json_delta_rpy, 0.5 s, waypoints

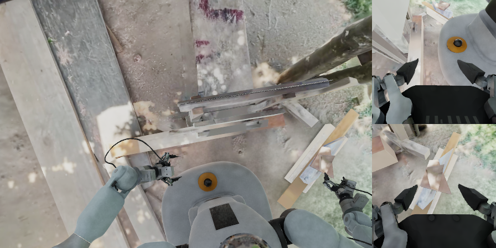R -31 -633 201, 50 -29 -82, -48 -87 1, 92. L 228 111 316, -11 -71 -69, -99 16 -1, 91. Camera 349 51 1524, 5 -1 -100, -26 -97 0

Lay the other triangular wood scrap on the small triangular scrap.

{"right": {"position": {"x": -8.2, "y": 7.9, "z": 30.7}, "rotation": {"roll": 2.7, "pitch": 4.3, "yaw": 0.6}}, "left": {"position": {"x": 0.2, "y": 0.1, "z": -0.1}, "rotation": {"roll": 0.0, "pitch": 0.1, "yaw": 0.0}, "grip": 1.00}}
